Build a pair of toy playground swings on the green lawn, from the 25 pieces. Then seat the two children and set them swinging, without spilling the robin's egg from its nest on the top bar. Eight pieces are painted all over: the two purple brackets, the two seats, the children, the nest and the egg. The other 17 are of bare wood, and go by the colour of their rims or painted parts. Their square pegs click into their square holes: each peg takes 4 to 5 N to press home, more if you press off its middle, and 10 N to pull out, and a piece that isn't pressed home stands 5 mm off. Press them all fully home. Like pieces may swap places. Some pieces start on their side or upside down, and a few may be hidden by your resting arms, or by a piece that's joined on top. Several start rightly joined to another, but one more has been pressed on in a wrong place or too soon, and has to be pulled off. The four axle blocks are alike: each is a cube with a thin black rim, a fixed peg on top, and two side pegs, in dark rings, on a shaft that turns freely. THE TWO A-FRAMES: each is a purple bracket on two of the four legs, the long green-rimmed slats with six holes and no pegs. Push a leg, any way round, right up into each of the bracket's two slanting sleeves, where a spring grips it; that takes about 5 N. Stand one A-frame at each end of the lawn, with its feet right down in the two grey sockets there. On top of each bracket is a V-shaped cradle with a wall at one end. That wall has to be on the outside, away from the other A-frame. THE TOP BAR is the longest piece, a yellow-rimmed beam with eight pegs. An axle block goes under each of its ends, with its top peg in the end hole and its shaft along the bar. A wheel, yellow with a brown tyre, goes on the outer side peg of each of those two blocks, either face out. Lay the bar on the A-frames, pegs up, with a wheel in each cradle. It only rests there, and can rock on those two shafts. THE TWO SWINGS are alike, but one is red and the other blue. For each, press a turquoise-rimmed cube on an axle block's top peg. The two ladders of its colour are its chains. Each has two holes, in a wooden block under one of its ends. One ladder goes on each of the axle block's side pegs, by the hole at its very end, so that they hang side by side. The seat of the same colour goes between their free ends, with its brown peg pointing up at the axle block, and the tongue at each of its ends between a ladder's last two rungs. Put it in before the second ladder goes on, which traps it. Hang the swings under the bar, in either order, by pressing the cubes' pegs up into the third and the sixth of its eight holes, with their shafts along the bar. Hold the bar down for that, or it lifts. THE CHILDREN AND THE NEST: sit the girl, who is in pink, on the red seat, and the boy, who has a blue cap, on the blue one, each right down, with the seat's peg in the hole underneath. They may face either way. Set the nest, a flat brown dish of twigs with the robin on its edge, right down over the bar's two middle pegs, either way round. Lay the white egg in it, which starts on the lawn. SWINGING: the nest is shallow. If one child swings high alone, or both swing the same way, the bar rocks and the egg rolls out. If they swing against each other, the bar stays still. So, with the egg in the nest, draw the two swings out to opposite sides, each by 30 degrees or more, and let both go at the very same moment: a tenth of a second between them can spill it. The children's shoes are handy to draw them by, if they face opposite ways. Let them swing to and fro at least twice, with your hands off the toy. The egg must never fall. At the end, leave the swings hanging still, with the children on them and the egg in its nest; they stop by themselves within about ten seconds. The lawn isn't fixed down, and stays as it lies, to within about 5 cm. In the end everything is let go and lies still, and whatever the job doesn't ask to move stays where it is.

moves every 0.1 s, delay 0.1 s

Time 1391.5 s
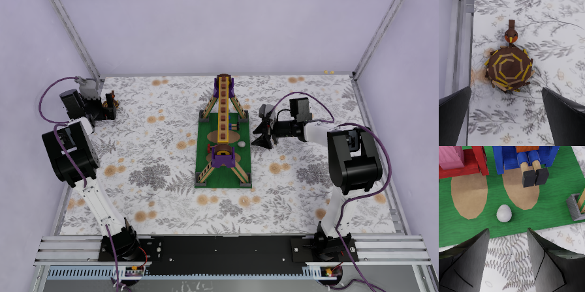C560 R526721387409538518519499598045 L379725425503547588600502496088

L502495506505502500500
L503495505504502499500
L503496503503502499500
L503498502
L503499501
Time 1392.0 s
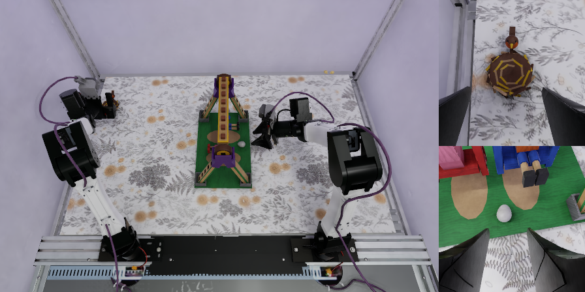C560 R526721387409538518519499598045 L379724427503543590600502496088

L503499501
L503499500
L503499500
L502499501
L502499500
L501499500501502500500
L499498501501503500500
L501501504501504500500
L503504507501504501500
L504508512501503501500
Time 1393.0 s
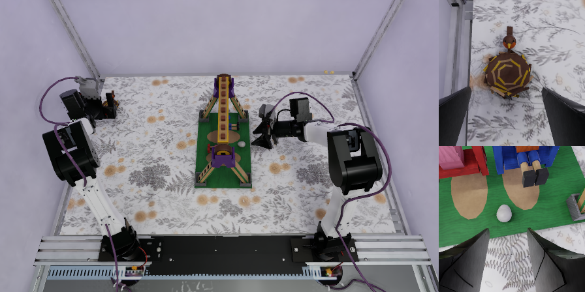C560 R526721387409538518519499598045 L380726427505544590600501494088

L502508515502502501500
L502507519502502502500
L501505519503502502500
L499500515503501502500
L497499513503500502500
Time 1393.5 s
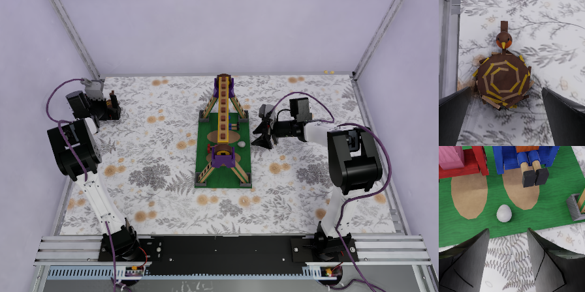C560 R526721387409538518519499598045 L381733431507545589600500492088

L496498512503500502500
L496497513503500502500
L497498512503500502500
L497498509502499502500
L498500508
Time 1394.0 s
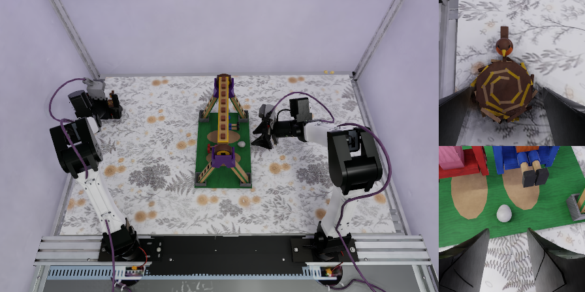C560 R526721387409538518519499598045 L381734434507544590600501491088

L498503508
L497504508
L497504505
L497505502
L497505501
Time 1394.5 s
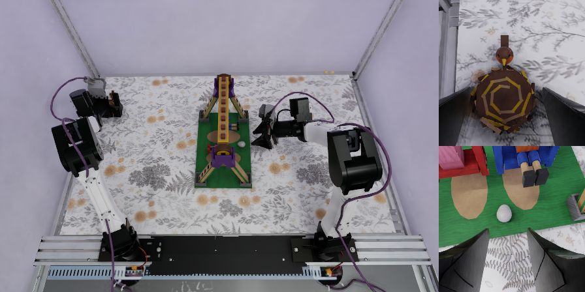C560 R526721387409538518519499598045 L381734436507542590600502491088

L498504501
L497504500
L498504500
L498505500
L498505500
L498504500
L497504500
L497504500
L498504500
L498505500
L498505500
L497504500
L498504500
L498505500
L498505500
L498505500
L498505500
L498505500
L498504500
L498504500
L499504499
L499504499
L499504498
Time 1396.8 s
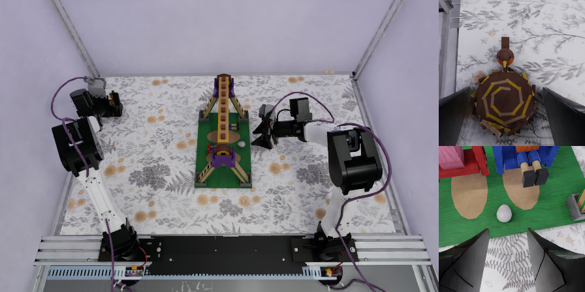C560 R526721387409538518519499598045 L381734437507542591600502492088

L499504498
L499504498
L499504498
L499504498
L499504498
L499504498
L499504499
L499504498
L499504498
L500504498
L500504498
L500504498
L500504498
L500504498
L500504498
L500504498
L500504498
L499504498
L500504498
L500503498
L500504498
L497500497
L495498497
L495498497
L497498497
L498498498500500500460
L498498498500500500460
L498497498500500500460
